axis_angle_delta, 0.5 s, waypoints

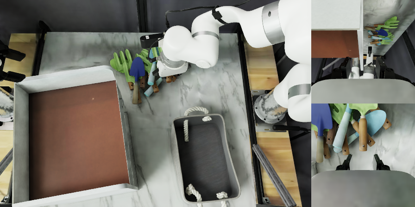R 94 -123 139, 10 2 -99, 23 -97 0, 42. L -39 266 454, 11 -63 -77, 98 17 0, 51. Camera -333 -72 1007, 34 0 -94, 1 -100 0

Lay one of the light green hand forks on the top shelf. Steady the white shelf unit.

right position: 4.3 0.9 -2.8; rotation: -0.87 0.49 -0.04 0.1; gripper: 4.2
left position: -0.3 -1.0 -3.7; rotation: -0.35 0.47 0.81 0.7; gripper: 5.0
